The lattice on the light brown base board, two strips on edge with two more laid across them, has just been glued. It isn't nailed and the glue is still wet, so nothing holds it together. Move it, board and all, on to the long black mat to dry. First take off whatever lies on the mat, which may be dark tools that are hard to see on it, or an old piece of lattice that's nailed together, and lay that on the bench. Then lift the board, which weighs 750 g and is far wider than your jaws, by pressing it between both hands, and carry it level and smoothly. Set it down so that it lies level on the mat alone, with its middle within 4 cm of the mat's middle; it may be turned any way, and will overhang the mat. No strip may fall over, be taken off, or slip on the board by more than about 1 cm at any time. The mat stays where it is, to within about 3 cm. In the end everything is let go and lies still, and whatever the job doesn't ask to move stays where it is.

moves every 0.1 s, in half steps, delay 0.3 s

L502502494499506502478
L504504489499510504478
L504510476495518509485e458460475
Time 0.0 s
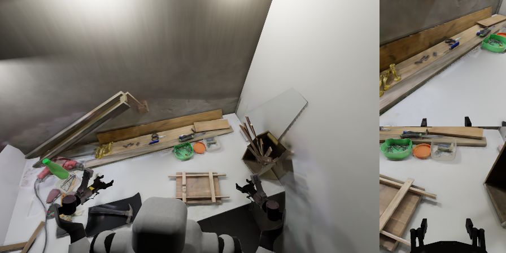C552 R587773352471557577594500535071e575748229 L374774359534557575591500459071e385757241

L507514468492524510500e443446469
L508524458488530515500
L511524455488536515500
L510522455490536516500e445436483
L510522455490536516500e444428485
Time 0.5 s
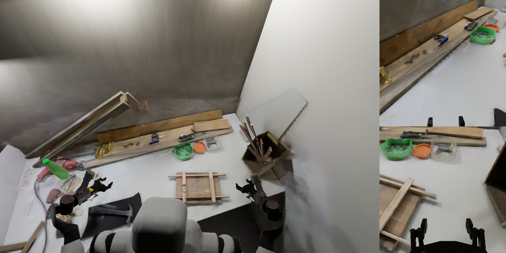C552 R587773352471557577594500535071e575748229 L376775353542563566582504443049e378749238

L510526448488536517500
L511522451488536515500
L510520455490536516500e459436503
L509520456490536516500e456428504
L508524452488536517500
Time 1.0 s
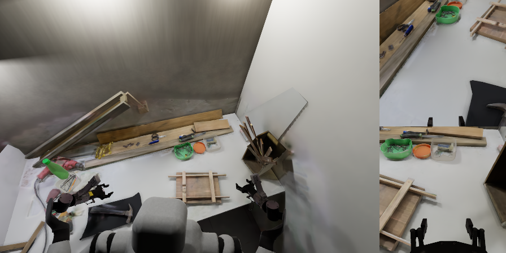C552 R587773352471557577594500535071e575748229 L380780341552573545558508419049e367736235

L510520453490536516500
L512518453491538514500e472444514
L514518454491538514500e469436517
L510518453490538518500
L512518453490536516500
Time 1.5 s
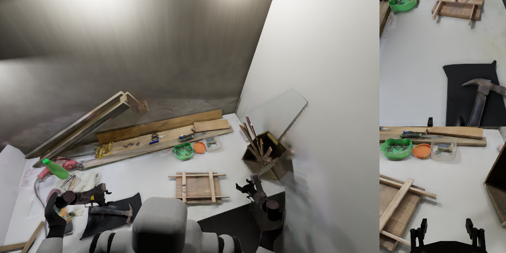C552 R587773352471557577594500535071e575748229 L383784330553582522528508404049e359724237

L514514460492532512500
L513514464492530512500e481452523
L509510474495524509500e482448521
L506508477495518507500
L503504486497508503500
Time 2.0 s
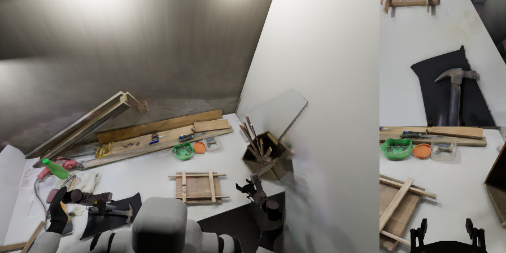C552 R587773352471557577594500535071e575748229 L386789320545589501498502400049e355715241

L503500497
hold
hold
hold
hold
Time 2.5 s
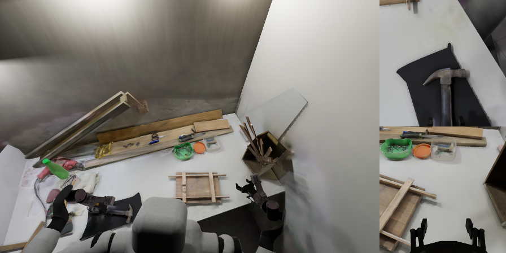C552 R587773352471557577594500535071e575748229 L386790317542591496490500400049e353709244

L516520497
L530540493
L525550488
L514552490
L503542492
L498530493
L497520497
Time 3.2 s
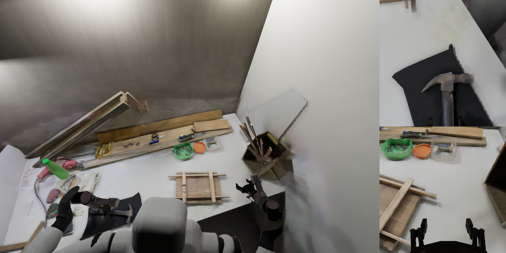C552 R587773352471557577594500535071e575748229 L391798317542591497490501400049e352708246

L499516497
L499512497
L499508497
L498504499500502500460
L498504499500502500460
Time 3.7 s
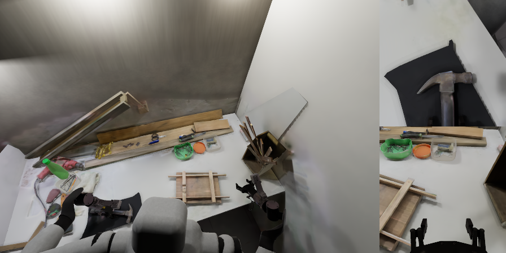C552 R587773352471557577594500535071e575748229 L391803317542591496490500401049e351707249

L496502499499500502464
L497502501500500500474
L497502501500500500474
L497502501500500500474
L497488501
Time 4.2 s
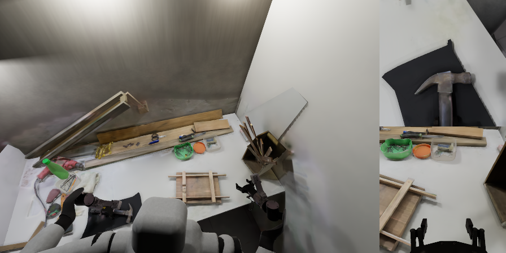C552 R587773352471557577594500535071e575748229 L391803316542590495489500401027e351707250

L497476501
L501456503
L503444503
L502448507
L502458507
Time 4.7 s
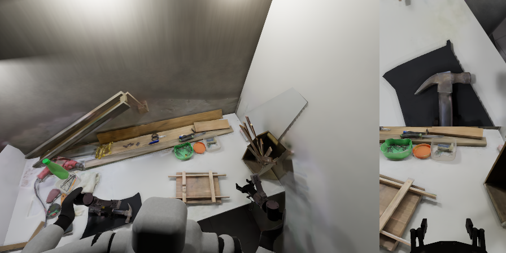C552 R587773352471557577594500535071e575748229 L391799316542591494489499401027e351707248

L502476505
L502490505
L501496503
L501496503
L501496503
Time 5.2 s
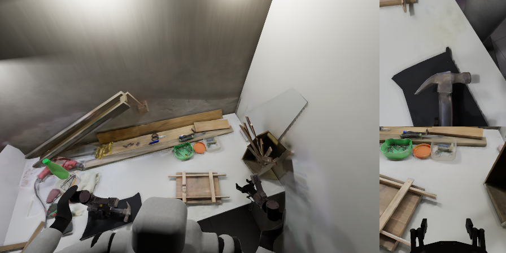C552 R587773352471557577594500535071e575748229 L391792316542591495489499401027e353709244

L503496503
L503496503
hold
hold
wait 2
L501500503500492500490
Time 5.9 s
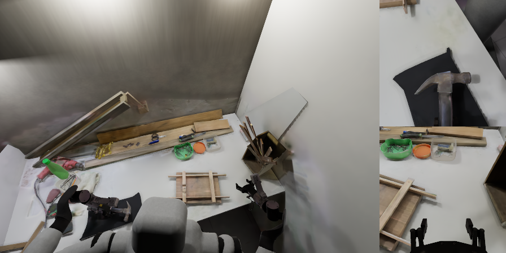C552 R587773352471557577594500535071e575748229 L391791316542591495489500401027e353709243

L502500507500486500490
L504498514500476500490
L507498517500468500490
L508498520500464500490e506498483
L508498520500462500490e506498483
L505500515500464500490
L508500513500464500490
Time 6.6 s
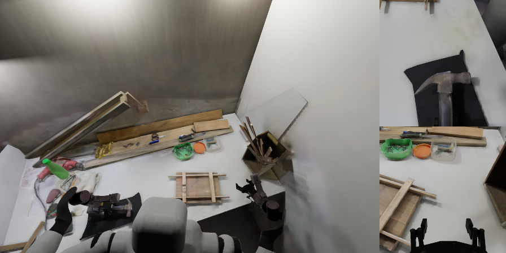C552 R587773352471557577594500535071e575748229 L392791320542590506513500401027e354710240

L507500517500462500490
L509498518500462500490
L509498518500462500490
L511498517500464500490
L518500538500472500490
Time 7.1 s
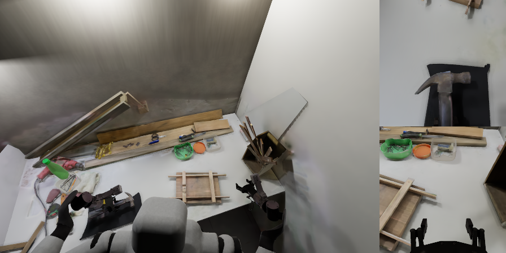C552 R587773352471557577594500535071e575748229 L393790325537591520547500412027e356712237

L526500560501480498490
L522498559502488501490
L518500557501492503490
L522502565500494500490
L521500573501496503490
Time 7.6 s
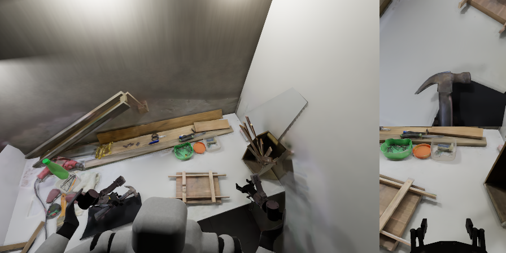C552 R587773352471557577594500535071e575748229 L397790336532591528567500426027e355716243

L509500548
L509500546
L517504559
L514500575
L505496557e510540544
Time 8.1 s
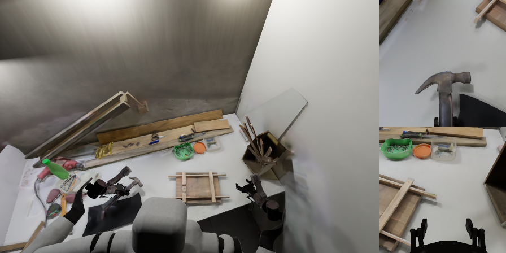C552 R587773352471557577594500535071e575748229 L404791349531590529570498429027e351716259

L519494566e520564545
L525498572
L528498578
L520496552
L518498551
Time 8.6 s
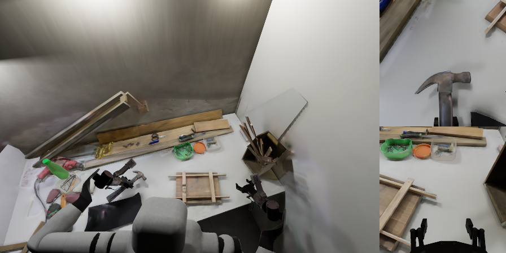C552 R587773352471557577594500535071e575748229 L407792363529591528569500428027e353721273

L519504560
L525500572
L517498548
L515504548
L516514557
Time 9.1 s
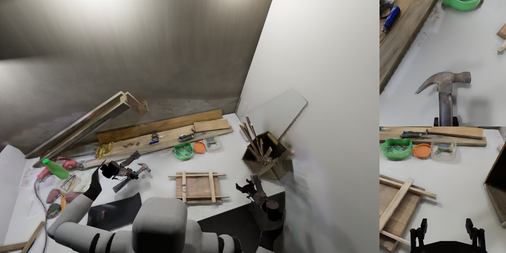C552 R587773352471557577594500535071e575748229 L413792377530591529569500428027e360730286

L520514558
L513524536
L505536517e510504514
L500540506e506502506
L496530505
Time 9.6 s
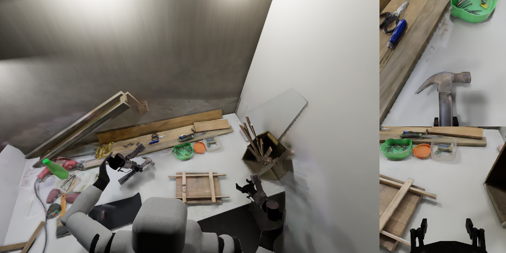C552 R587773352471557577594500535071e575748229 L417795389530591530569500428027e366734296

L497524503
L497522501
L498522499
L498518499
L498516499
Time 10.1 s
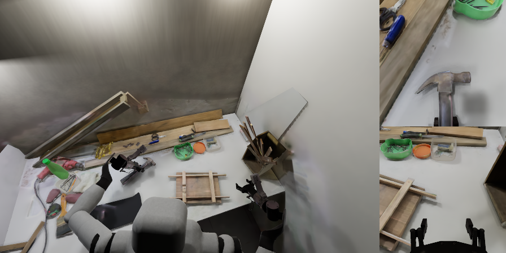C552 R587773352471557577594500535071e575748229 L417802390530591530570500428027e368735297

L497512497
L497512497
L498514499
L498514499
L496512499500500500522
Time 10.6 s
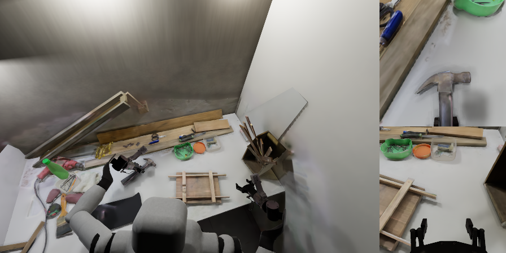C552 R587773352471557577594500535071e575748229 L417804390530591530570500428027e369736297

L496508499500500500522
L496506499498498499519
L495506496497498501505
L495506496
L497506497
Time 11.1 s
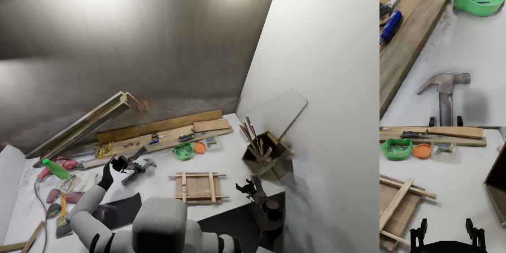C552 R587773352471557577594500535071e575748229 L418805390531590530570500428047e369736297

L499506497
L499506497
L499504497e495492502
L499504497e496492501
L493498502
L497498503
hold
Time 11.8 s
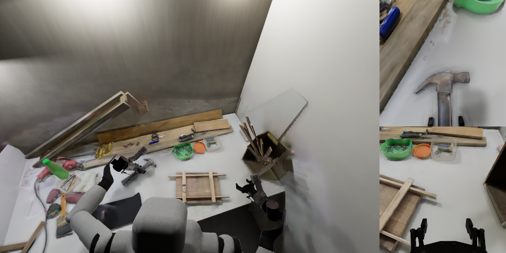C552 R587773352471557577594500535071e575748229 L418806390530591529570500428048e369736298

hold
hold
hold
hold
R497502501497500501466 L500480500
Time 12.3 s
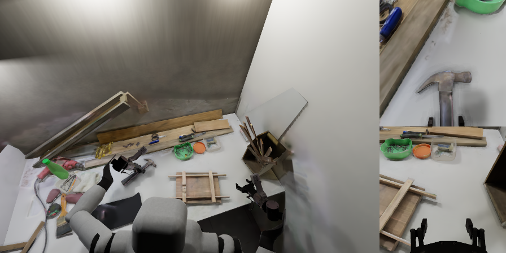C552 R587773352471557577594500535071e576748229 L417806390530591529570500429048e369735298

R493502502497498503466 L500462500
R488502504494498506477 L509436499502502501489
R488504504491498507494 L516420497503504499489
R483504505490496509500 L530436492508520503493
R481506506488496511500 L539462486511532506500
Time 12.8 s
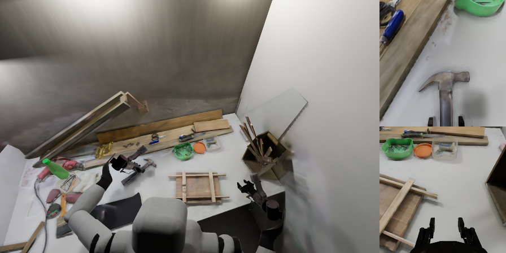C552 R586774352470559575594504535038e577748230 L417800389529591529570500429045e367733298

R478506507485496512500 L554486474508538507500
R476506508485496514500 L556490473510538508500
R475506510485496514500 L559492472510538508500
R473508510484496516500 L557494471508538507500
R473506510484494516500 L559492472509538505500
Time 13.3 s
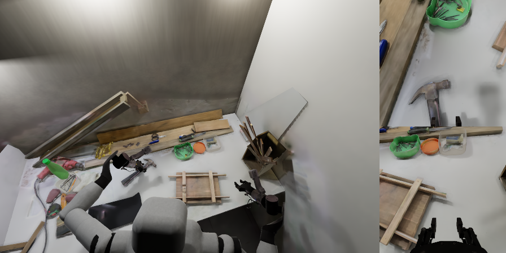C552 R581775353461563567591517537037e581747235 L427791385533590528549508413038e365728300

R475506510484494516500 L562492473511538506500
R475506510485496514500 L562492473510540508500
R473508510485496514500 L565492472508540507500
R473506510484496516500e527478533 L565492472509538505500
R475506510482496515500e530474534 L563492471509538505500
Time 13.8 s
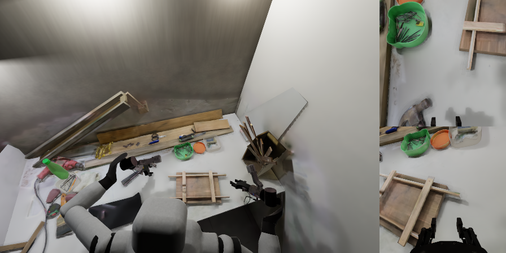C552 R574777355450566555586535536037e587744243 L440789379535591524517519403038e366726303

R478510507481494512500 L561492471511540506500
R476508508483494513500 L563490471511540506500
R475506510485496514500 L564492469508538507500
R475506510484496516500 L563492471508538507500
R475506510484496516500e521474537 L563492471511540506500
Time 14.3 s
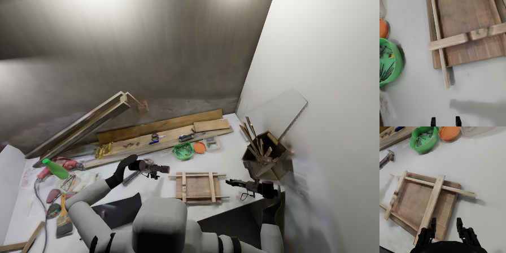C552 R567779357438566542579552533037e592740252 L455788372537591519483527405038e370724308

R475506510485496514500e521470537 L563492471511540506500
R483512507484496509500 L562492469508540507500
R483512507485496512500 L561490471508538507500
R483516507491498507500 L557496476509534505500
R483524505e503494510 L552504478509532505500
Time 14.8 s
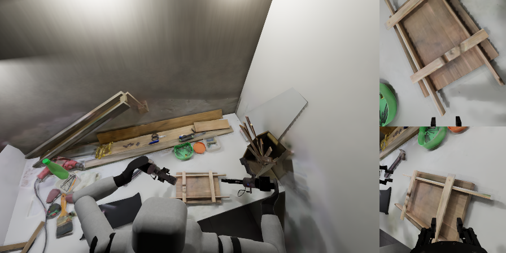C552 R560782358429563530570566527037e595737260 L469786366537592514450532420038e376723315

R482526502e506492502 L539522486505518504500e527490524
R491526497 L532534494e524496517
R496514499 L513524498
R498504499 L508508496
L503504497
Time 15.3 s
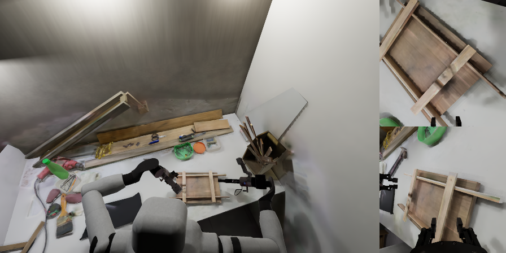C552 R556787359426562527568569525037e596736264 L480789362536593512434534433038e383722321

L503504497
L503502497
L503502497
L503502497
hold
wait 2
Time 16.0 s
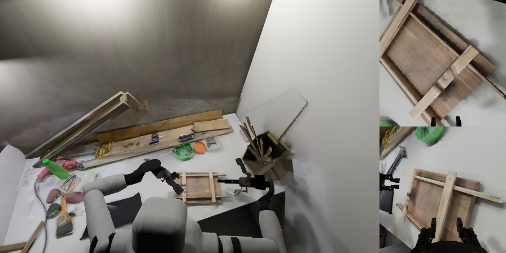C552 R556787359426562527567570525037e595736264 L481790362536593512434534433038e384723322

hold
R500518500 L498520499
R499536497 L497538497
R497546497 L498548495
R499544497 L501546496
R498538499e502494507 L501540498
R498534499e504492508 L501532496
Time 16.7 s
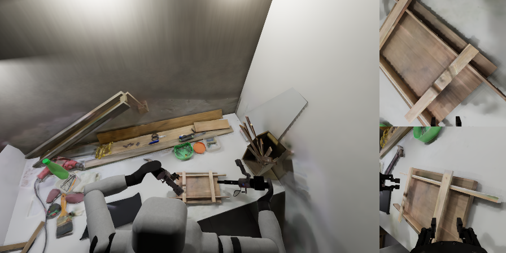C552 R555793359426562528568569525037e595737264 L480796361536593512434534433038e385725321

R503524499 L503520499
R500514500 L504514499
R499510502 L504510499
R498510499 L504510499
R500506500 L503506499
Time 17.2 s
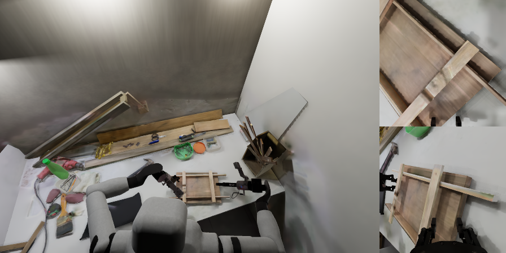C552 R555800359426562527567570525037e595737265 L481803361536593512434534433038e386727321

Re506492502 L501504498
Re506490502 L499504497
R504502499 L499504497
L499504497
L497504497
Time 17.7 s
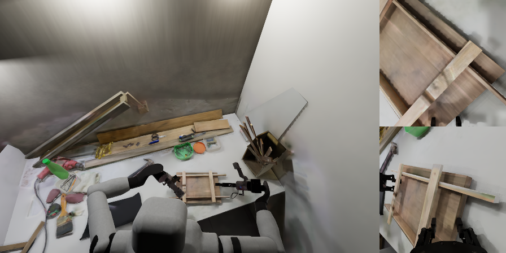C552 R554801359426561527567570525037e594738265 L482804362536592513434535433038e387728321

L497504497
L499504497
L499504497
R494502500 L503504497
R488504498 L508504496
R480500497499498502500 L513500494498500499500
R478496497501498504500 L515498493499502497500
R472492495500496506500 L522494491499504496500
R466490494501496509500e503494503 L529492489500504494500
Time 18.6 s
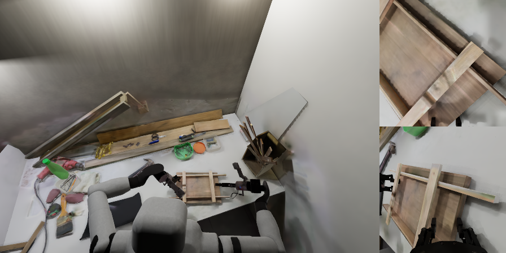C552 R554801359427562528568569525037e595737265 L482804362536593513434534433038e387728321

R461488495500496511500e505492504 L531488490500504494500
R460484494500494511500 L533486490501506492500
R460476494500494511500 L533476490501506492500
R459470496502494511500 L535468491501506492500
R461454497502494513500 L532452492501506492500
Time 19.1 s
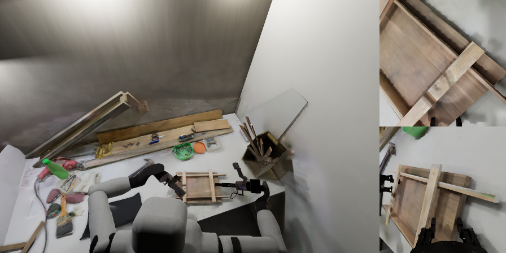C552 R554801359427562528568569524038e596735265 L483804362535593512434534433039e388728321

R463442498502496513500 L534436495503506491500
R465436498502496511500 L534428499506504489500
R463438496502494511500e516472497 L532428499505504491500
R464456494502494511500e513478500 L532446499503506491500
R464476494503494510500 L534462499504506489500
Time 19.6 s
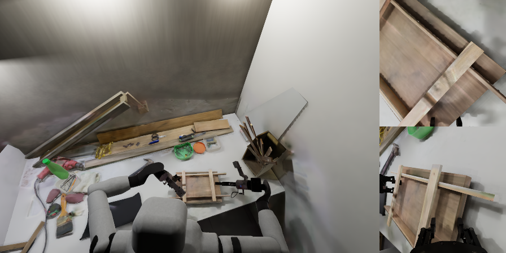C552 R553795359427562528568569524039e597733265 L482799361535593511434533433040e387726322

R460484492500494511500 L530472498503504491500
R462482493500494511500 L530474500503504491500
R462482493500494511500 L530474498503504491500
R462482493500494511500 L532474499503504491500
R462482493500494511500 L532474499503504491500
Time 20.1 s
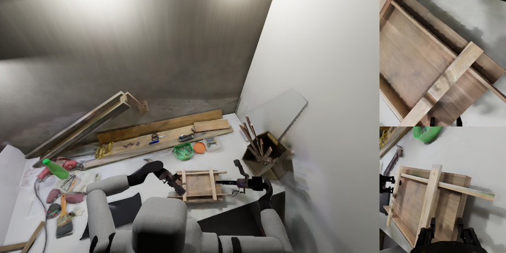C552 R554791359427562528568569525039e599730264 L483795361535593511434533433040e386725322

R462482493500494511500 L532474499505504491500
R448482490500494513500 L517472493505504491500
R434482488500492513500 L502472488503504491500
R413480482502490513500 L479474482503500491500
R401478480502490511500 L468476476503500491500
R394478476500490513500e496508499 L459476473503500492500
R392478475500488513500e497506503 L459476473505498493500
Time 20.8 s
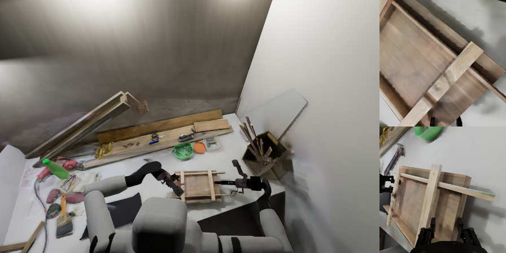C552 R548791358426562527568569526039e598731264 L477794359535593512435533432040e382724319

R403478475500488511500 L469476474505500491500
R400478476500490513500 L468476476505500491500
R397478474500490513500 L462478476503500491500
R397476474500488513500e492512512 L464478477503500492500
R397474474500488513500e495506515 L462478476505498493500
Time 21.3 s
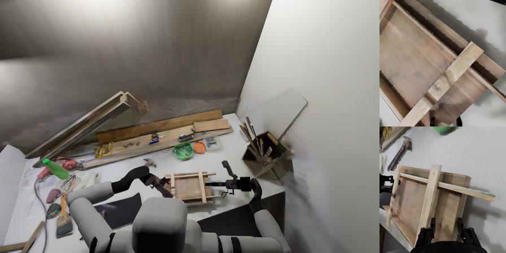C552 R532791355426562524567569529039e597733264 L461794353534593514438534429040e368720308

R395474472500488513500 L463476472505498491500
R398474471500488513500 L465478473503500491500
R396474470500488513500 L464480475503500492500e469482438
R394474471500488513500e484518522 L460480475505500493500e470478434
R397474468498488512500e487512525 L464480475503500492500
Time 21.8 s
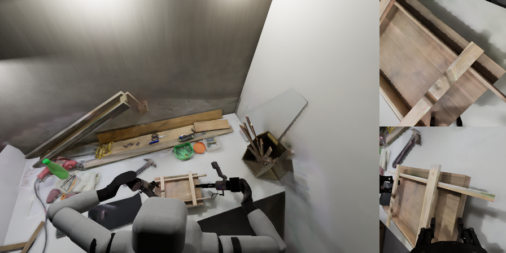C552 R516791352424562520565569532039e595737267 L445793346534593515442534426040e358714294

R397472468498488512500 L467480474503500492500
R394472469500488513500 L464480475505498493500
R397472466499488515500 L466482475505498493500
R398472464497486514500e477518530 L469484474503500492500
R394472465498486512500e475516536 L466486471501500490500
